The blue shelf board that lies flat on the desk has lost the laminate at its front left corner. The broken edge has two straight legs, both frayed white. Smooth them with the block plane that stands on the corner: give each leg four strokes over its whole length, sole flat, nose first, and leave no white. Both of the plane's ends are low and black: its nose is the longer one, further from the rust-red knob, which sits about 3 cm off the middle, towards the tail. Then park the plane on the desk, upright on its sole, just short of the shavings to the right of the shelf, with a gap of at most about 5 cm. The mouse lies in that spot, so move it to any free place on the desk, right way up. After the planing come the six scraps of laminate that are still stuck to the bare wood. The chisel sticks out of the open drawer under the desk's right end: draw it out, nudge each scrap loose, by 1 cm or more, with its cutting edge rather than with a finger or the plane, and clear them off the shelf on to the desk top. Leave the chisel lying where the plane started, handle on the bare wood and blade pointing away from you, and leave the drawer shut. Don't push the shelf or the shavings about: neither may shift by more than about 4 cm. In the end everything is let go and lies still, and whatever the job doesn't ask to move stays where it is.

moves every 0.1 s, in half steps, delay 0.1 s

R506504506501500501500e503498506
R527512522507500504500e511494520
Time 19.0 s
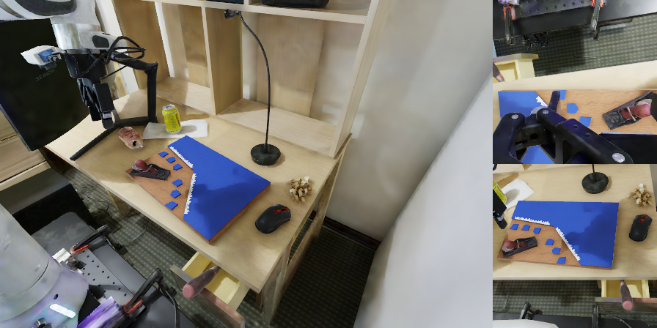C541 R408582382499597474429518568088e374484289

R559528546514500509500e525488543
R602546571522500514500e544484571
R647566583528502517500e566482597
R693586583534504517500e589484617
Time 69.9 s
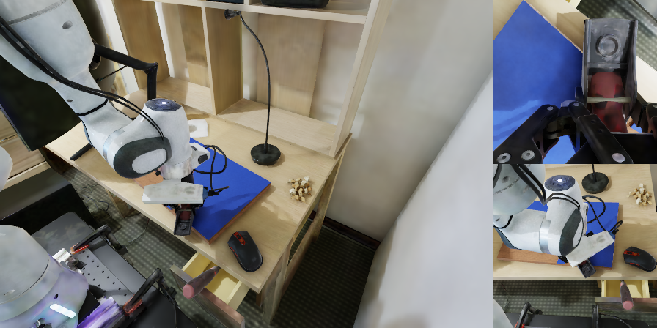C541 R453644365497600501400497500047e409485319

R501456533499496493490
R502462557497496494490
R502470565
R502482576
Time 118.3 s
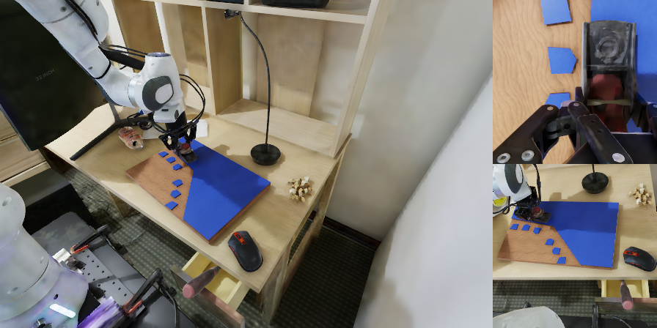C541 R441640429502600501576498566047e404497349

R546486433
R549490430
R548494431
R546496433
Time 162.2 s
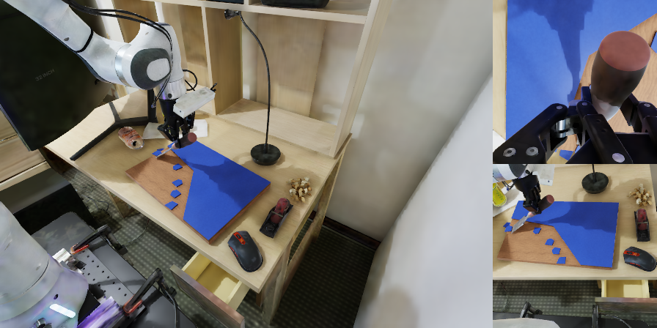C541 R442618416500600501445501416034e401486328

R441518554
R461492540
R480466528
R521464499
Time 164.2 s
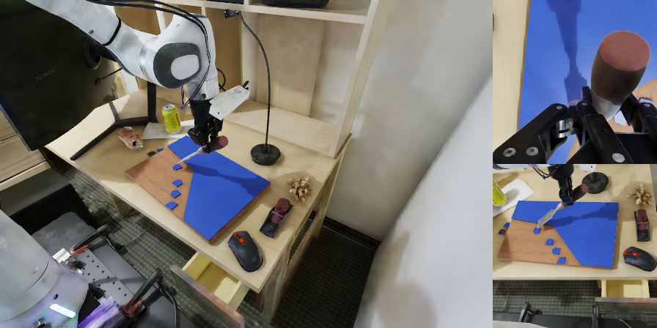C541 R471612399501600501449502414034e404484321

R516508479499494504490
R512508483499494504490
R506514489499496504490
R502520493499496504490
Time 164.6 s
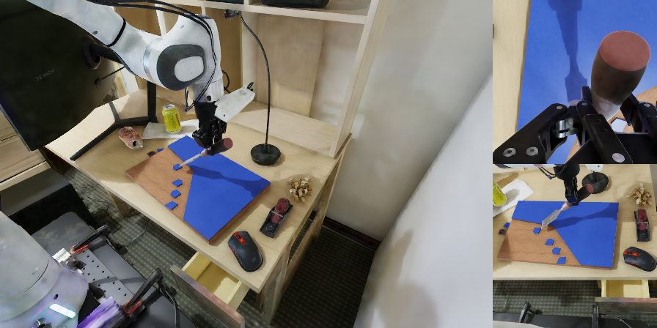C541 R474612396502600501450502414034e405484321

R499526496499496504490
R497530497499496504490
R499526499
R500522500
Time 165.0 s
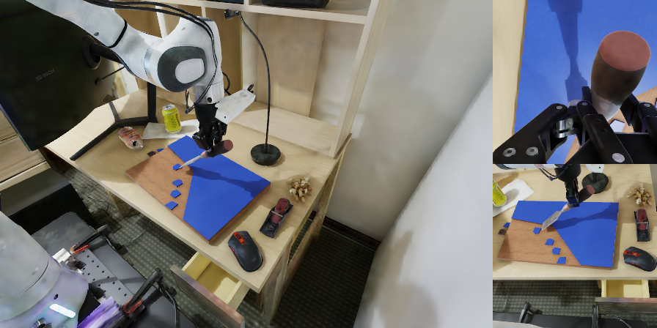C541 R473613395501600500450501413034e405485321

R501518501
R503516503
R503514503
R503514503
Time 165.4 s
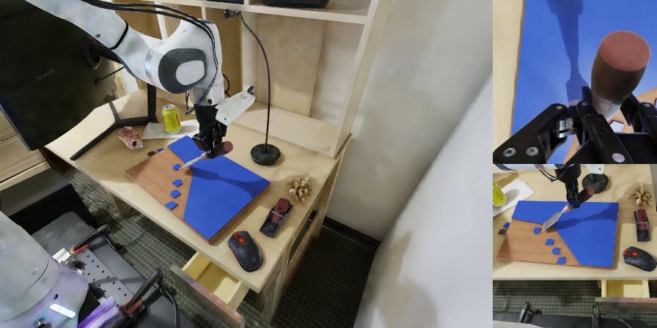C541 R474614395501600500451500413034e406485322

R501510504
R499506504
R499500504
R499496504
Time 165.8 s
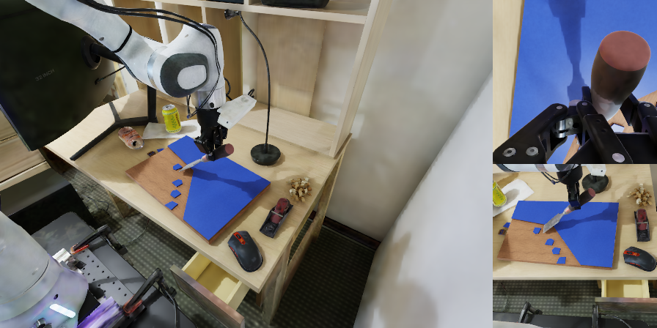C541 R474616395500600500451500413034e406485323

R499496504
R499496504
R500496503
R500496503
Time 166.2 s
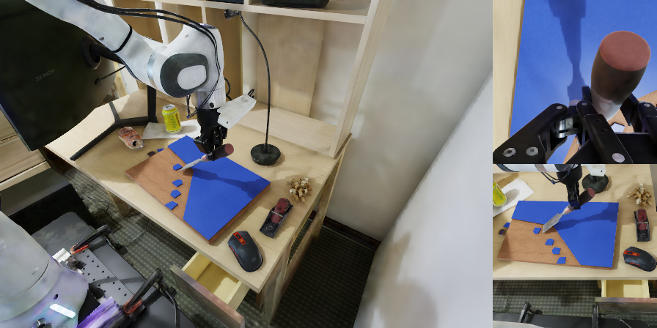C541 R474616396500600501451500413034e406485323

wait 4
R500510497
R501522496
R501530496
R503536497
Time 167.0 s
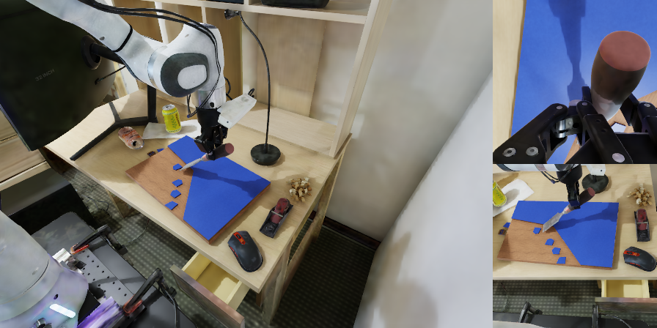C541 R474616396500600500451500413034e407485323

R503532497
R501528499
R497518500
R491516503
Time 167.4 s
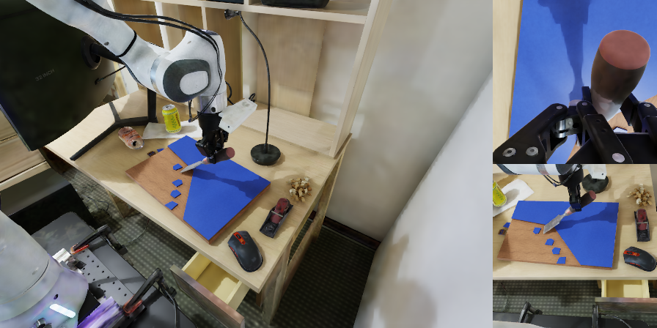C541 R474619395499600500451500413034e408486325

R487514507
R480514511
R472512514
R464510518
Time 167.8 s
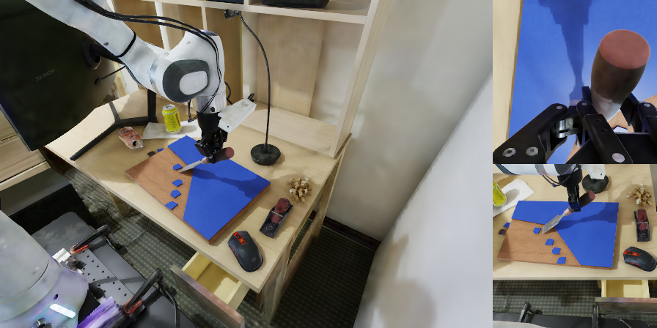C541 R473620396499600500452500412034e408486325

R452510522
R440510527
R432510530
R427508531
